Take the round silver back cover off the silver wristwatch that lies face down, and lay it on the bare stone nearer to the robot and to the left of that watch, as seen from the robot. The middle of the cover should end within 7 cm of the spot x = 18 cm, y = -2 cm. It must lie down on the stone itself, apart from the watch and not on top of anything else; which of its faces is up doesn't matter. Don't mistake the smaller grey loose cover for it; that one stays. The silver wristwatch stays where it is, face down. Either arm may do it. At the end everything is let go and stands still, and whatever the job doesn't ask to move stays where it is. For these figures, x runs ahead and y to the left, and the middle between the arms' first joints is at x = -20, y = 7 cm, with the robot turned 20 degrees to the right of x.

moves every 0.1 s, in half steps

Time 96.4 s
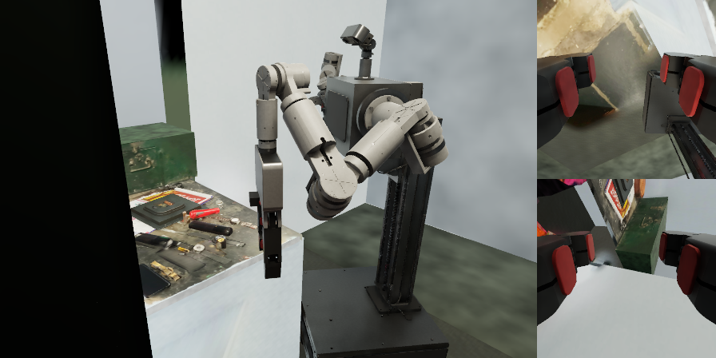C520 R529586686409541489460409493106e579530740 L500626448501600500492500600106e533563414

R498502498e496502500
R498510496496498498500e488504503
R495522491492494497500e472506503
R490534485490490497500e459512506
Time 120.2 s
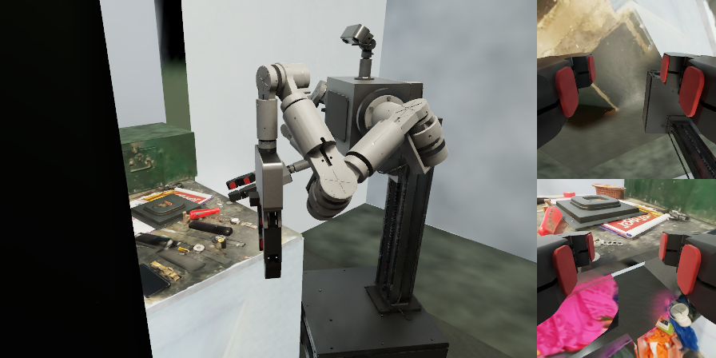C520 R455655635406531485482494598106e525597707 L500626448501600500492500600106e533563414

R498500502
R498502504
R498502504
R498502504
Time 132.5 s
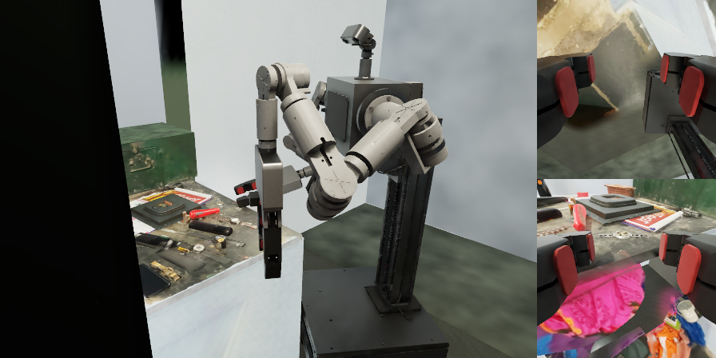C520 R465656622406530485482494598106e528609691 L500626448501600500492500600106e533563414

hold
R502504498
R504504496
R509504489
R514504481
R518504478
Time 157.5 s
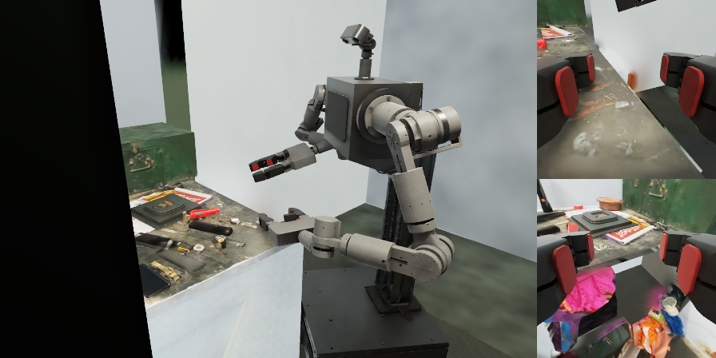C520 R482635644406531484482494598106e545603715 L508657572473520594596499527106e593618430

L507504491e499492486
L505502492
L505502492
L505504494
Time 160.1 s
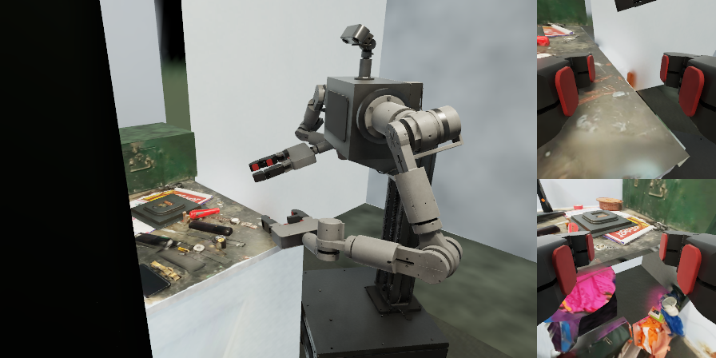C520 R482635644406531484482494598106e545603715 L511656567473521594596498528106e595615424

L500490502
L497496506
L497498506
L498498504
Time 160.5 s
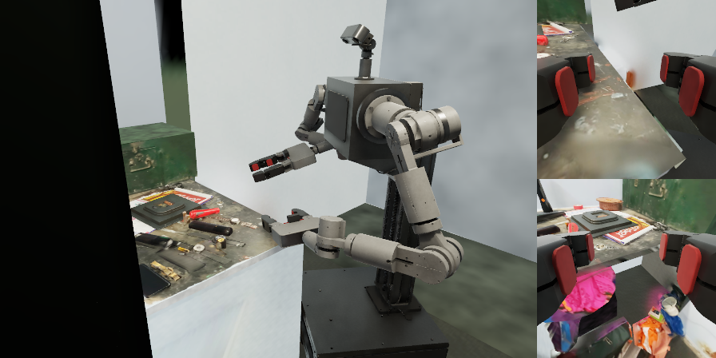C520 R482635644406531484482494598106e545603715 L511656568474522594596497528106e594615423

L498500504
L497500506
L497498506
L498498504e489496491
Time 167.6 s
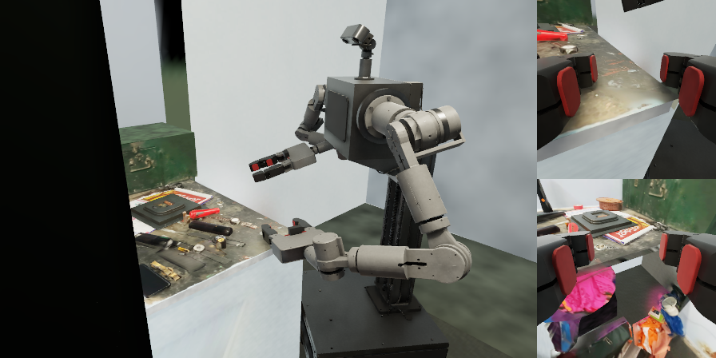C520 R482635644406531484482494598106e545603715 L511657548474520594596498527106e595606412

hold
L500504498
L500504498
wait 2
L498490500
L498476500
L503450486
L509426477
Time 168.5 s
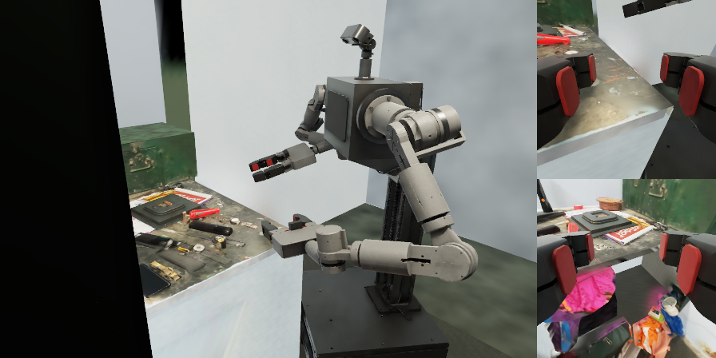C520 R482635644406531484482494598106e545603715 L511649546474521594596497528106e596602408

L518426460
L522430446
L516462467
L507492493
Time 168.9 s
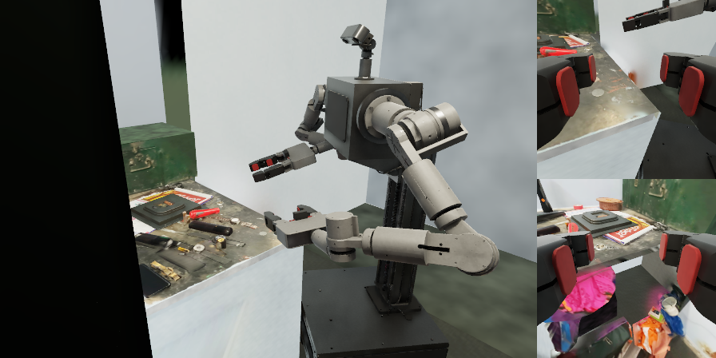C520 R482635644406531484482494598106e545603715 L514638538473521594596497528106e599592400

hold
hold
hold
hold
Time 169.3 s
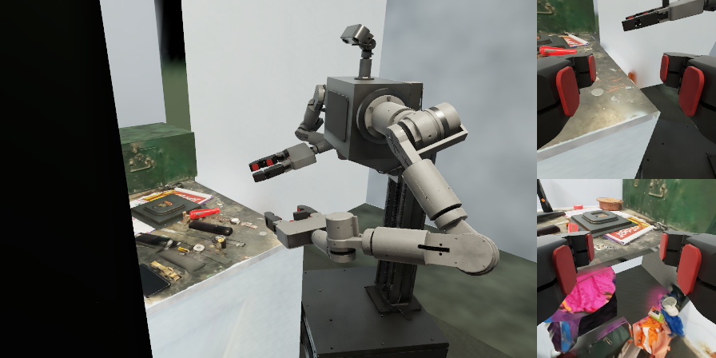C520 R482635644406531484482494598106e545603715 L514639538473522594596497528106e599592400

hold
hold
hold
hold
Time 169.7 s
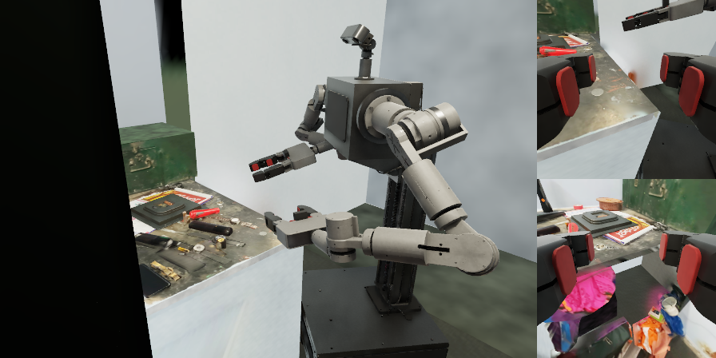C520 R482635644406531484482494598106e545603715 L514639538473522594596497528106e599592400

hold
hold
hold
hold
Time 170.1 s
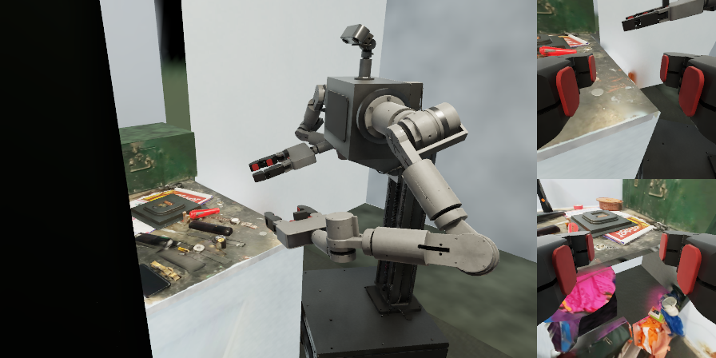C520 R482635644406531484482494598106e545603715 L514639538473522594596497528106e599592400

done
